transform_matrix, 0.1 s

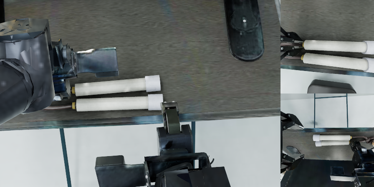R 421 -58 117, 74 2 -67, 67 1 74, 69. L 541 152 19, 12 -4 -99, -99 -4 -12, 9. Camera 142 11 925, 39 -2 -92, -6 -100 0
right matrix: -0.021 0.675 0.738 0.421 1.000 0.014 0.015 -0.058 0.000 0.738 -0.675 0.117; gripper: 0.069
left matrix: 0.036 -0.992 0.125 0.541 -0.998 -0.041 -0.039 0.152 0.044 -0.123 -0.991 0.019; gripper: 0.009

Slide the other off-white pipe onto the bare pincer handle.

right matrix: -0.020 0.675 0.737 0.421 1.000 0.014 0.015 -0.058 0.000 0.738 -0.675 0.118; gripper: 0.070
left matrix: 0.036 -0.992 0.125 0.541 -0.998 -0.041 -0.039 0.152 0.044 -0.123 -0.991 0.018; gripper: 0.022
